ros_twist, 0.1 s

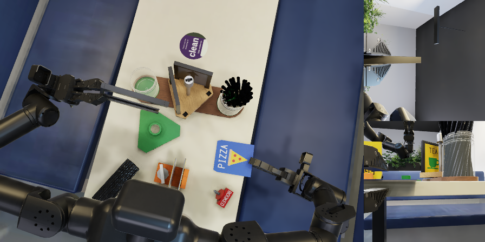R 280 -322 3, 20 98 0, 0 0 -100, 31. L 339 195 428, 0 -87 50, -100 1 0, 14. Camera 166 -68 1259, 17 4 -98, 22 -98 -1

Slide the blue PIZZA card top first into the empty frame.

right_twist: {linear: {x: -0.002, y: 0.007, z: -0.003}, angular: {x: 0.00, y: 0.00, z: 0.00}}
right_gripper: {position: 0.026}
left_twist: {linear: {x: 0.000, y: 0.000, z: 0.000}, angular: {x: 0.00, y: 0.00, z: 0.00}}
left_gripper: {position: 0.000}
